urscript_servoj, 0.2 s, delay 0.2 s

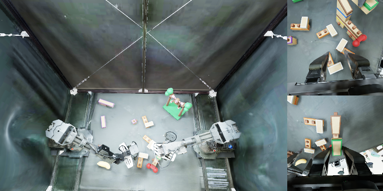R joints 14 2 12 -1 76 135, -91 -113 152, 2 0 -100, -49 -87 -1, 30. L joints -23 4 29 49 38 -85, -76 46 99, 26 -58 -77, -91 -42 1, 45. Camera -223 8 1241, 45 -1 -89, 1 -100 2
servoj([0.2462, 0.0345, 0.2010, -0.0219, 1.3185, 2.3482]) # right
rq_move(129) # right
servoj([-0.4088, 0.0755, 0.5139, 0.8618, 0.6698, -1.4758]) # left
rq_move(67) # left

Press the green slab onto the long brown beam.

servoj([0.2406, 0.0667, 0.2192, 0.0048, 1.2591, 2.3533]) # right
rq_move(255) # right
servoj([-0.4036, 0.0859, 0.5137, 0.8645, 0.6753, -1.4728]) # left
rq_move(63) # left
